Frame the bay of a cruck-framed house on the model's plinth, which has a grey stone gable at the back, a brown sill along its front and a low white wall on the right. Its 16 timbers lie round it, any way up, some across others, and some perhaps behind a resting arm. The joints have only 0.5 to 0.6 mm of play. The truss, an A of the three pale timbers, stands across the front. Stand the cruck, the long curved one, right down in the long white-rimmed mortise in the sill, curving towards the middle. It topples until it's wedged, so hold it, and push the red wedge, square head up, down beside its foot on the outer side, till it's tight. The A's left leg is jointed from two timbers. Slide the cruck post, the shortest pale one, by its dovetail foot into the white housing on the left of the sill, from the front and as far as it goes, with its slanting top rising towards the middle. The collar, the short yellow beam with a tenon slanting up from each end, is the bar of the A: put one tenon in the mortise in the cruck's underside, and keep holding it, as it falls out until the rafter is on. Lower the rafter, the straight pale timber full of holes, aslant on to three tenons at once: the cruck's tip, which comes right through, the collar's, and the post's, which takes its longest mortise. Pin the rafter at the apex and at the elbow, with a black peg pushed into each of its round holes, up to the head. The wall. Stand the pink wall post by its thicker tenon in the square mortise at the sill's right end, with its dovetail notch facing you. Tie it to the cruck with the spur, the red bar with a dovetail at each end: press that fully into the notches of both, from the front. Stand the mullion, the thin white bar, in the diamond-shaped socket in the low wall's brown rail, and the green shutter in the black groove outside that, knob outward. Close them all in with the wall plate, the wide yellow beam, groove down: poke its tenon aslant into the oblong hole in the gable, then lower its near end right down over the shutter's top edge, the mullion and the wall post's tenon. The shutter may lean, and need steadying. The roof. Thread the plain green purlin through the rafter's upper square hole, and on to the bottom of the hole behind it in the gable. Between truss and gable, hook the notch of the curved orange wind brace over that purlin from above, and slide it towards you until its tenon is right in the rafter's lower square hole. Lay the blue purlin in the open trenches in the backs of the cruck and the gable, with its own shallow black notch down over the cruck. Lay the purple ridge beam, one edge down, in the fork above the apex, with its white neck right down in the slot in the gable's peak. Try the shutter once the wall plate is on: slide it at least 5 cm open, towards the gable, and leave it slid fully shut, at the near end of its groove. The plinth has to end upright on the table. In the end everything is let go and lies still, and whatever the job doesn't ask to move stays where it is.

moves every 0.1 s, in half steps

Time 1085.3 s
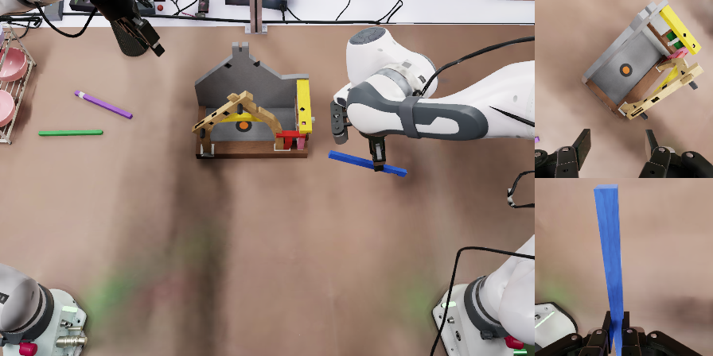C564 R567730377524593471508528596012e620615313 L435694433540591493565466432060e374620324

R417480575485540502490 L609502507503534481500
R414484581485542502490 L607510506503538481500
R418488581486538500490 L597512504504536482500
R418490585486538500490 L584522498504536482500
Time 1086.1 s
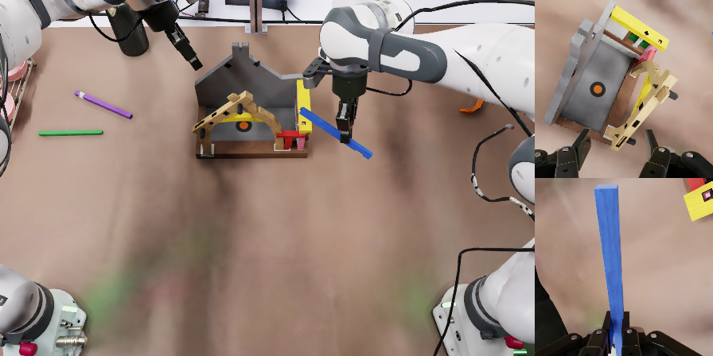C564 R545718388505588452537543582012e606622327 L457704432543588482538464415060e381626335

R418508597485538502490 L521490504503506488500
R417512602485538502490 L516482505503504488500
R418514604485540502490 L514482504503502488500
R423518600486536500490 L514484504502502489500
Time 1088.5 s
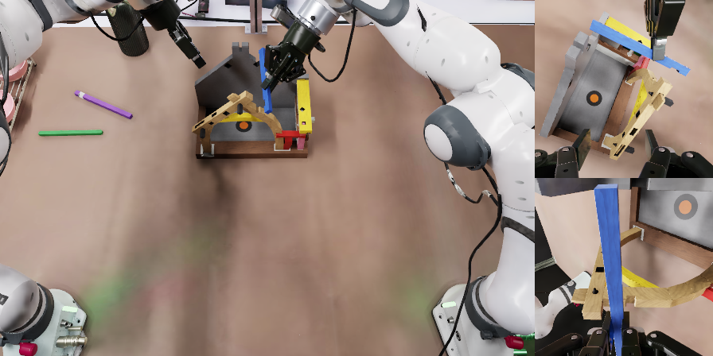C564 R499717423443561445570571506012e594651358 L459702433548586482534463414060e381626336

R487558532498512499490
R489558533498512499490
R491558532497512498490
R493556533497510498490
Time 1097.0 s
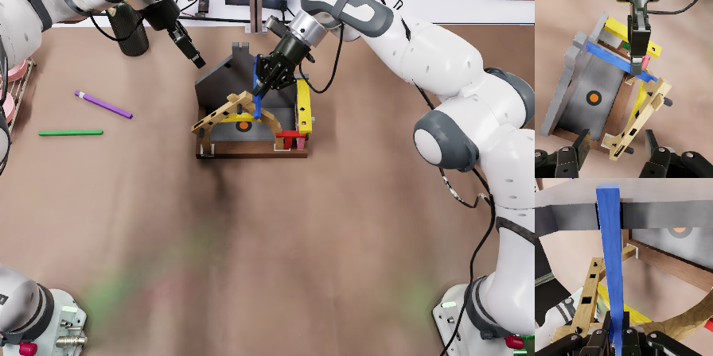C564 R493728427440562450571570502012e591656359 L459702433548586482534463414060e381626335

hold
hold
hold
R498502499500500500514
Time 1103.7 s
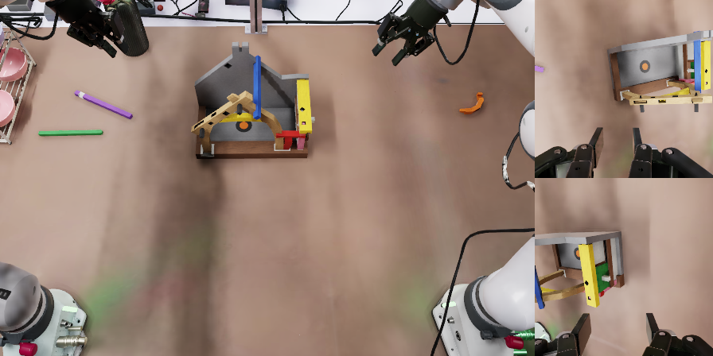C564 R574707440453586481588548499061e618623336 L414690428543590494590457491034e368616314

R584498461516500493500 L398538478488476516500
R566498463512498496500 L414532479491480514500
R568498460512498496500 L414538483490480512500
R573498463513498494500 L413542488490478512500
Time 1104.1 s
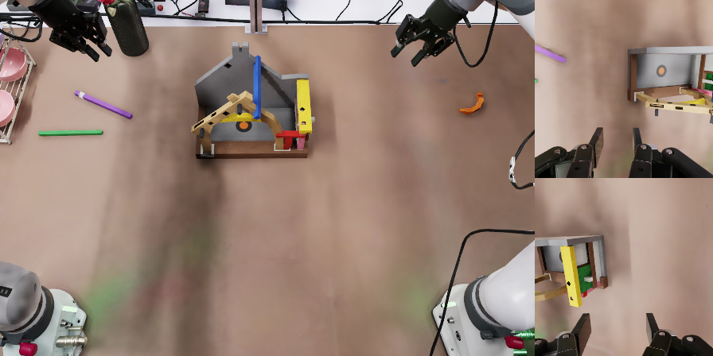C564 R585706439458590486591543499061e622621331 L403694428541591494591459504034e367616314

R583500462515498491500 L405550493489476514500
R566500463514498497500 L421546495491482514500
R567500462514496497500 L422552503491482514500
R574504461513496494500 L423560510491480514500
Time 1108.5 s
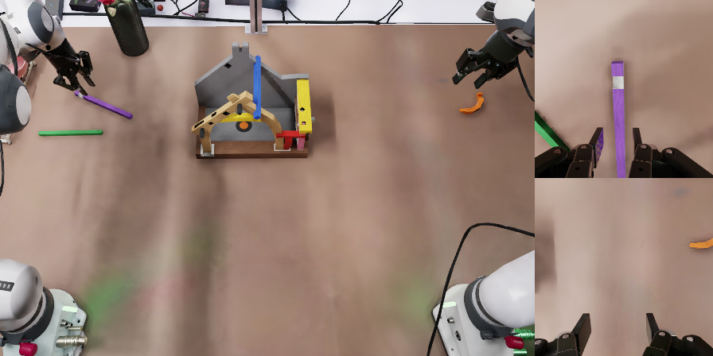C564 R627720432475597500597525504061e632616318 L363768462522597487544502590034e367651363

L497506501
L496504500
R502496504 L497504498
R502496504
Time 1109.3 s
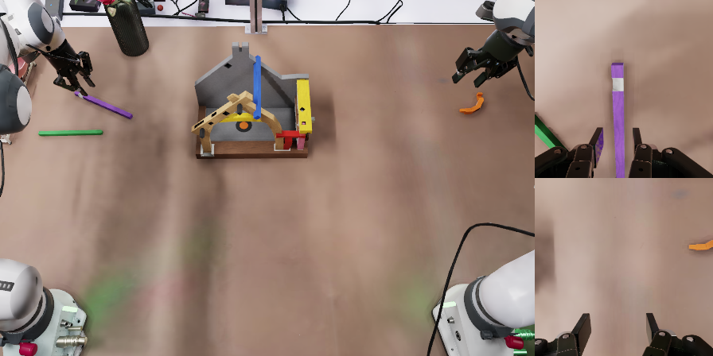C564 R627720433475597500597525504061e632616319 L363769462522597488543502590034e367651363

hold
hold
hold
hold
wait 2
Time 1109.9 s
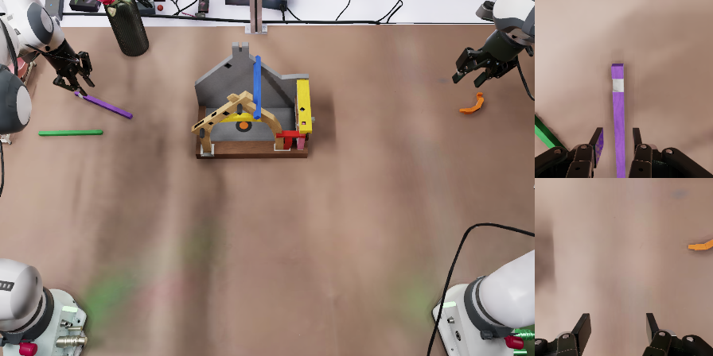C564 R628720433475597500597525504061e632616319 L362769462522597488544501590034e367651363

L504514498500500500513
L505530496500500500513
L506542494500500500512
L509548494
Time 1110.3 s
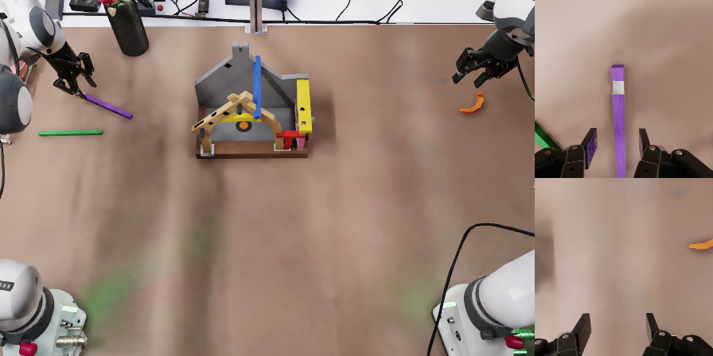C564 R627720432475597500597525504061e632616319 L363772461522597488544501590047e367652364

L508544495
L507534497
L506526499
L506516499
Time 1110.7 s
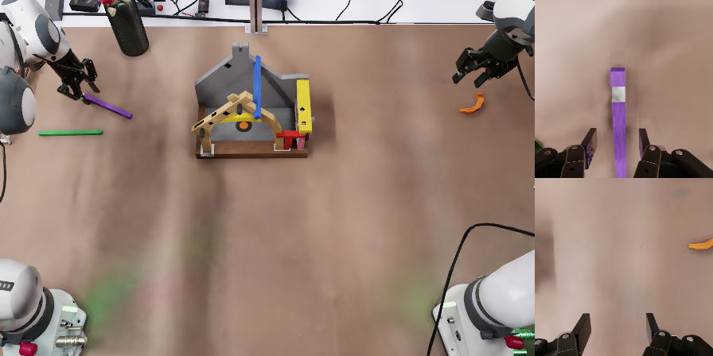C564 R627720432475597500597525504061e632616319 L363777461522597487544502590047e367654365

L507514500
L507516500
L507516500
L506516499
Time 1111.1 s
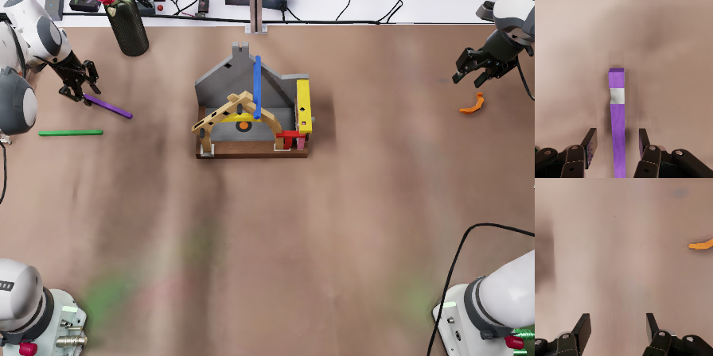C564 R627720432475597500597525504061e632616319 L363779461522597488544502590047e367655366

L506514499
L506512499
L504508500
L504506500
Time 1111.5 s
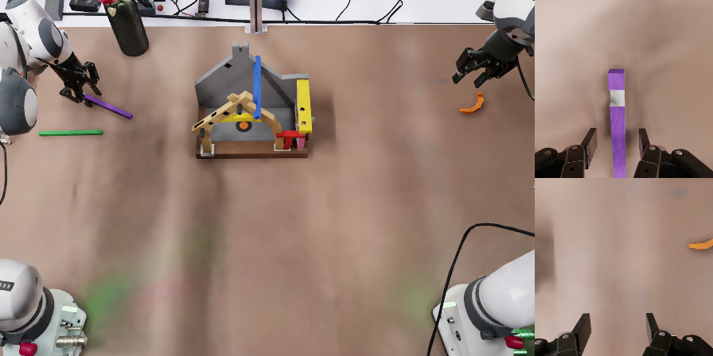C564 R627720432475597500597525504061e632616319 L363780461522597487544502590047e367656366

L504504500
L504504500
L504504500
L504502500
hold
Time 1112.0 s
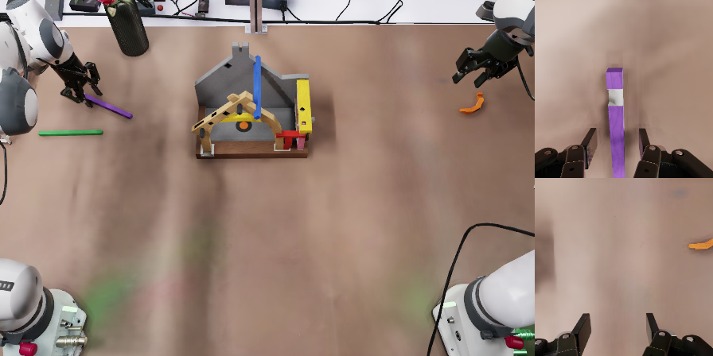C564 R627720432475597500597525504061e632616319 L364780461522597488544501590047e367656366

hold
hold
hold
L498500499500500500460
L498500499500500500460
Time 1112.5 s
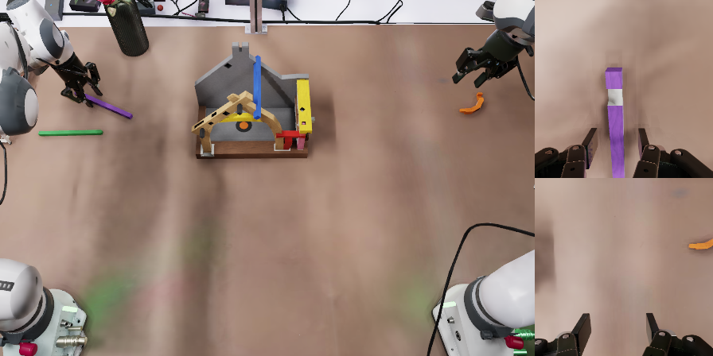C564 R627720432475597500597525504061e632616319 L364781461522597488544501590038e367656366

L498500499500500500460
L500500500500500500470
L501500498500500500485
L501500498500500500486
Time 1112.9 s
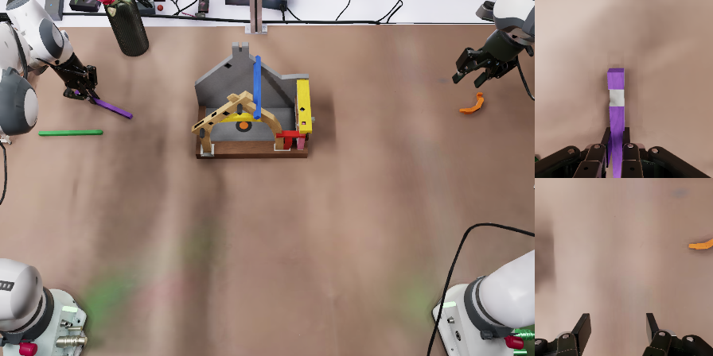C564 R628720432475597500597525504061e632616319 L364781461522597488544501590014e367656366

L501500498500500500486
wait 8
R493472500497496508500 L501484498
R487444501496492518500 L501468498
R471424508495490527500 L501456498
R461416518494488532500 L499444497
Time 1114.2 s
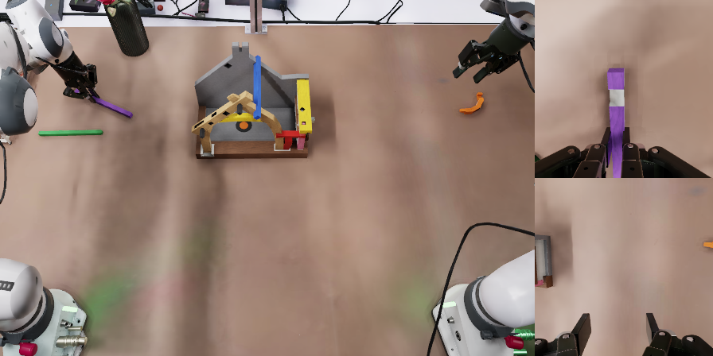C564 R624712432465594496593535507061e632616319 L364779462523597489544500590014e367655366

R463434522495490527500 L499444494
R450454530493490522500 L495444485
R441470538492490521500 L491444478
R428476542492490521500 L486444470493500500490
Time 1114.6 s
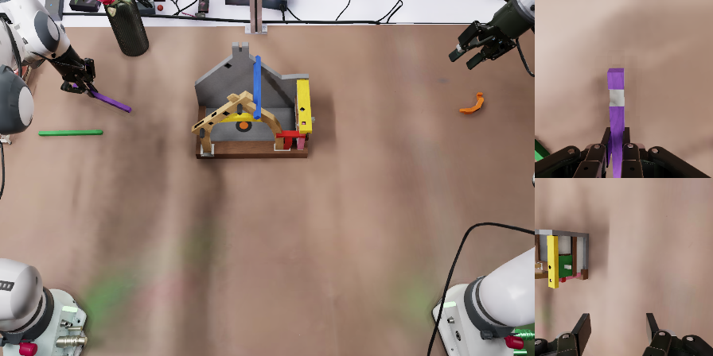C564 R615701434451587492586550511061e631617322 L365773462523597490544498590014e367652364

R445488539493492515500 L483450470493500503490
R443492542493492512500 L484438462493500503490
R434490541493494515500 L487428454493500503490
R423486544492494516500 L488414443493502503490
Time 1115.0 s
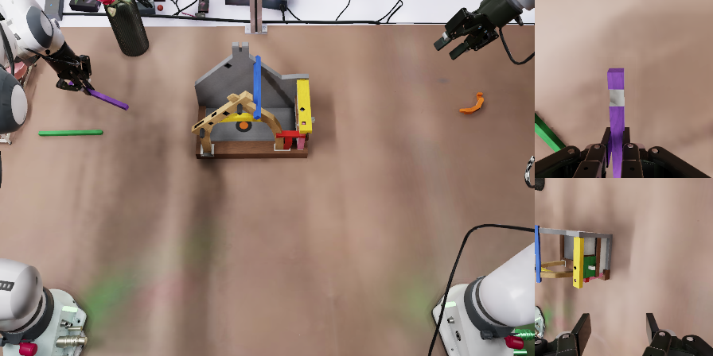C564 R604697438442581488580559514061e628620329 L364767460525596490543498590014e367647361

R441492538495494511500 L489422446492502505490
R441496538494494510500 L495418440494502506490
R435496539494494513500 L504416434494504506490
R424492542493494515500 L510412428493504507490
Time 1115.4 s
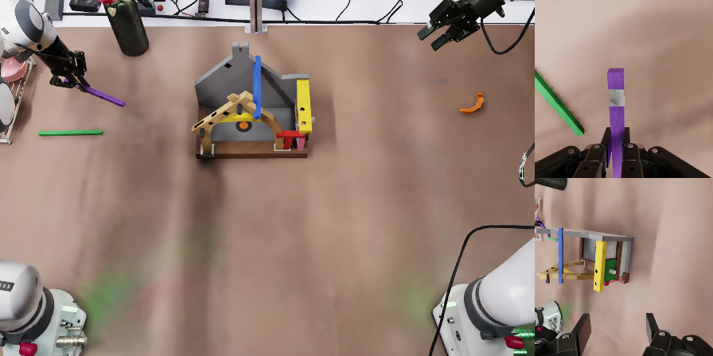C564 R593694442436575485574566516061e626622335 L366757455526596491543497590014e367640354

R442498537494494510500 L505424435493504507490
R439502537493494512500 L511422434496506507490
R432500540491494514500 L514420433497508505490
R422498541492494516500 L520416430498510503490
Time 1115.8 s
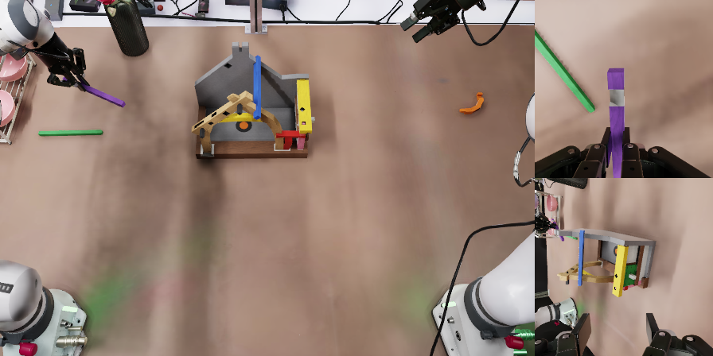C564 R582691446430569481566573517061e623626342 L370748448527596491545496589014e367632347

R439504537494496510500 L515428439498510503490
R435506535493496512500 L519426439499512502490
R428504532491496514500 L525426438500516500490
R418500533489494517500 L530422436501518498490
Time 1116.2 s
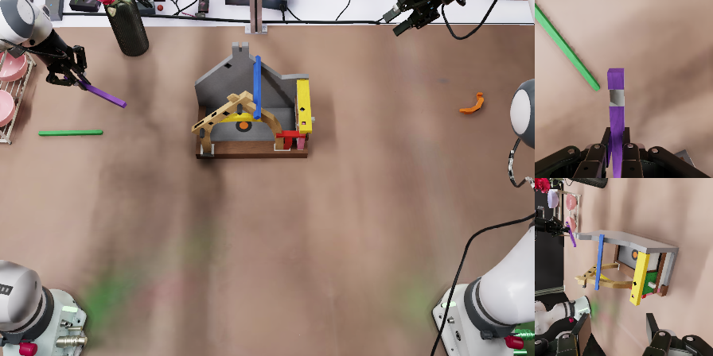C564 R571689450424561477558579519061e621631348 L375739442530595491549492587014e367626338

R434506530491496511500 L525432445500516500490
R431510527490496512500 L530430445501516498490
R425512526488496516500 L535430444502518497490
R412510523487494520500 L542426444503520495490
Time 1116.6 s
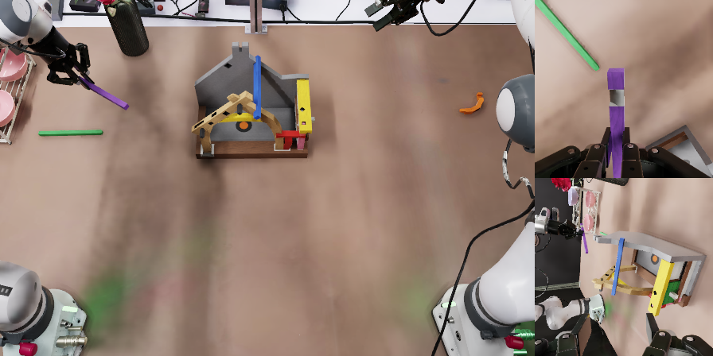C564 R559688453420553473549585520061e619635353 L382731436533594492555488582014e367622331

R431514520488496516500 L535436451502516497490
R430522510488494516500 L541434453503516495490
R427526499486492519500 L548432454504516493490
R420528492485490524500 L558428454504518490490
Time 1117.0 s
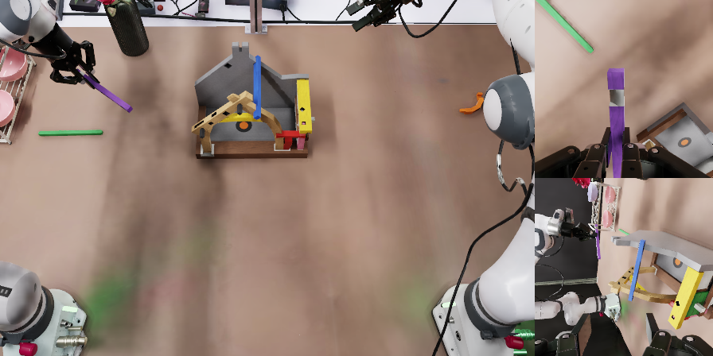C564 R547688453415542467538591519061e617641358 L389723431535593492562484577014e367619324

R436530493488492519500e499536532 L549438460503516492490
R462528500492496509500e502526523 L554436463504516490490
R484520507 L560436465505518489490
R498512511 L568432463505520484490
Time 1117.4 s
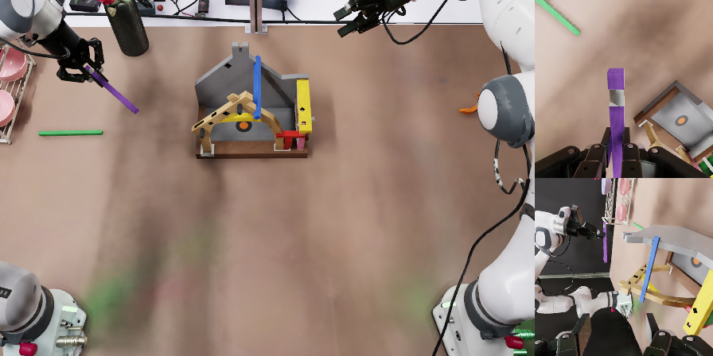C564 R541691451414534463530594517061e617644361 L398716427538592492567478571014e367617318

R500510512 L556442467503516488490
R497514508 L560442469505516489490
R494516506 L564440469506518487490
R494516506 L576436470507520485490
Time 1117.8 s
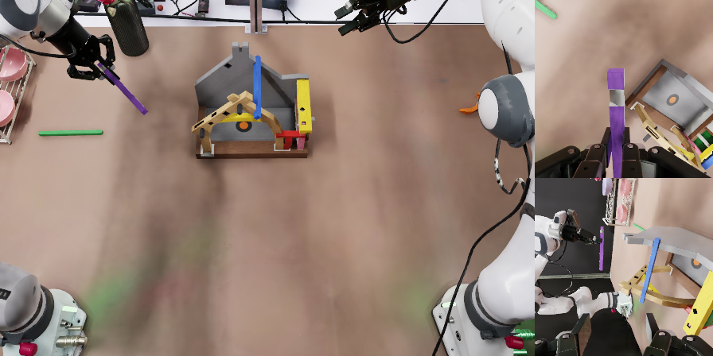C564 R541690451414534463530594517061e617644361 L408710424543590492572472564014e367616315

R496516507 L559444473503516488490
R500512504 L563444476503518488490
R502506504 L568444479504520486490
L577440482507522485490
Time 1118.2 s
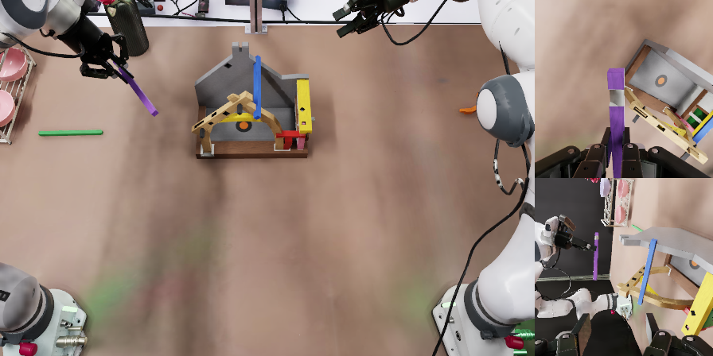C564 R541692452413534464531594516061e617645362 L418705421548587491575465556014e368616313

L564446488506518487490
L568444493506518487490
L574442499507520485490
R502504497 L584440501508524484490
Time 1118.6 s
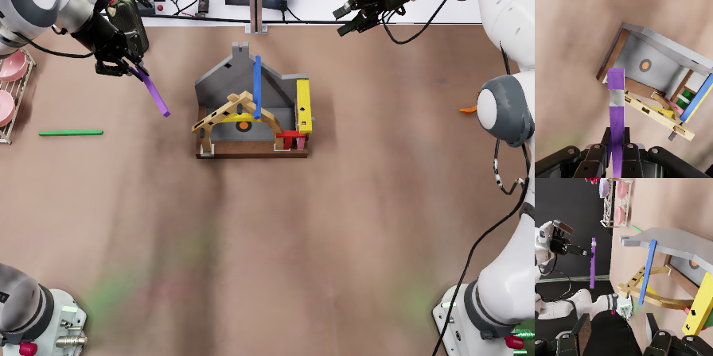C564 R541692453413535464531594515061e617645362 L429700420552585490577457547014e369615312

R502504497 L569448503506520487490
L573454508504522486490
L578458516504522486490
L588458522505526484490
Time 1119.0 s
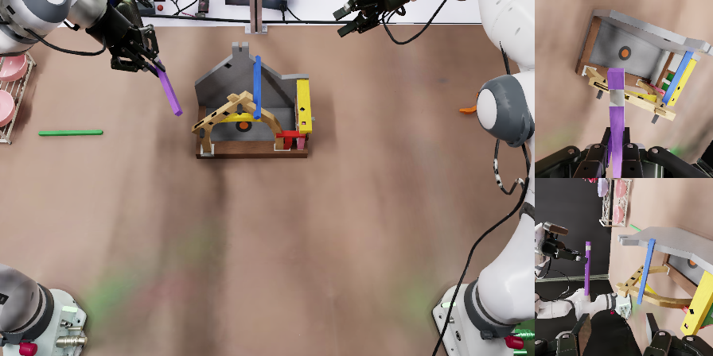C564 R541692452414535464532594515061e617645362 L440695419557581489578450537014e370616313

L575466524503522488490
L580470531503524488490
L584472536504524486490
L592472541505526484490
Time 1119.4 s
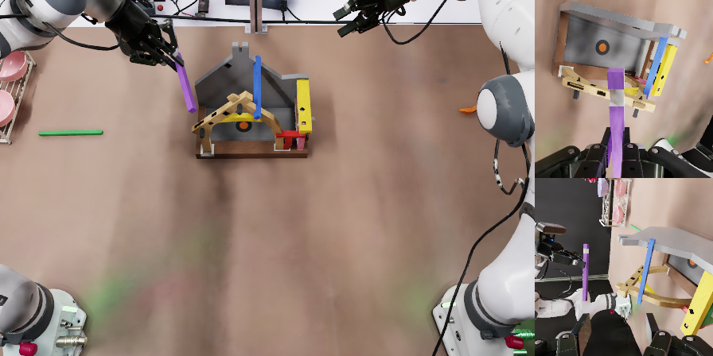C564 R541692452414535464532594515061e617645362 L451692421561578487578443527014e373617318

L576476536503522488490
L578480542504524486490
L581484548504526486490
L589484554508528484490
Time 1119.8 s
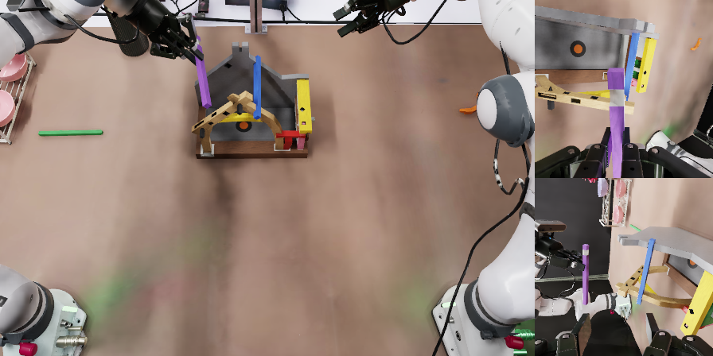C564 R541692452414535464532594515061e617645362 L462691425565574483576437516014e377621325

L573486549505522489490
L572496555503522488490
L572504559503520488490
L575508568503522488490
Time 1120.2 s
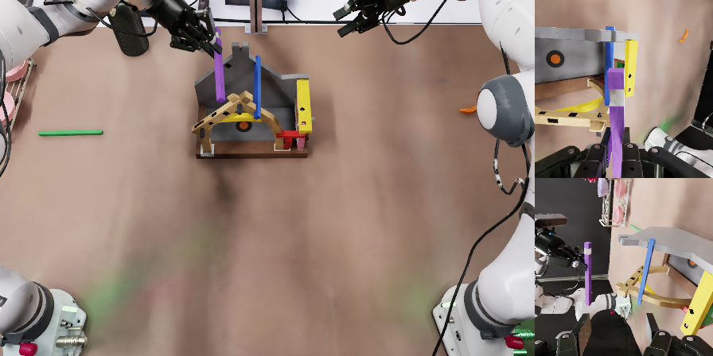C564 R541692452414535464532594515061e617645362 L472692431567571480573432507014e381626335

L561506557501518491490
L552516556500514493490
L541522552499508497490
L535524546499506497490
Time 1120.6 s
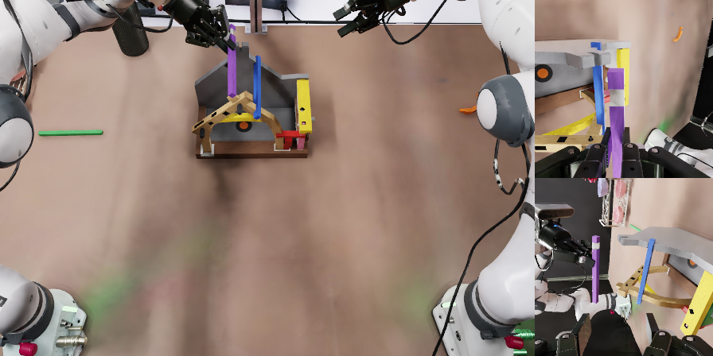C564 R541692452414535464532594515061e617645362 L479697438568570478572430502014e385633344

L529520537
L521518530
L516516524
L513514520
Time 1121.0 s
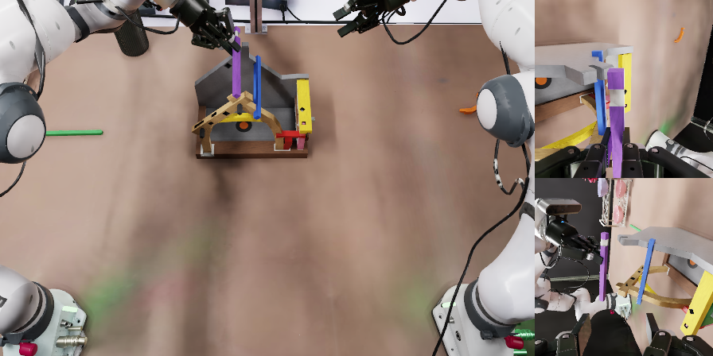C564 R541692452414535464532594515061e617645362 L481702440568569477571430502014e386637347

L513512517
L511506516
L511506516
L511508516
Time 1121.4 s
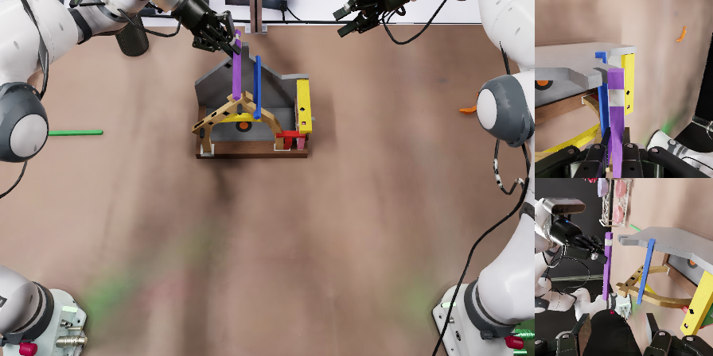C564 R541692452414535464532594515061e617645362 L481704441568569476572430502014e387638348

L511510516
L510508514
L510504514
L510498514
